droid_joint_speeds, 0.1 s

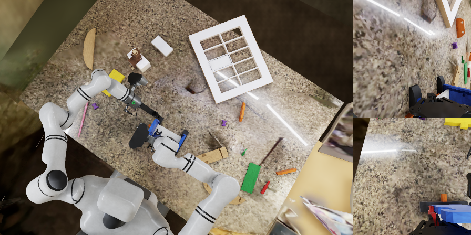R joints 84 88 -132 -92 -93 -77 177, 270 47 68, 1 25 -97, 100 1 1, 8. L joints -44 -88 101 63 81 83 164, 363 68 52, -4 -71 -70, 0 -70 71, 3. Camera 292 -54 1163, 10 5 -99, 48 -88 1

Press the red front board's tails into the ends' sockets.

[0.00, 0.00, 0.00, 0.04, 0.01, 0.00, -0.04, 1.00, -0.01, 0.00, 0.00, -0.02, 0.00, 0.00, 0.01, 0.97]
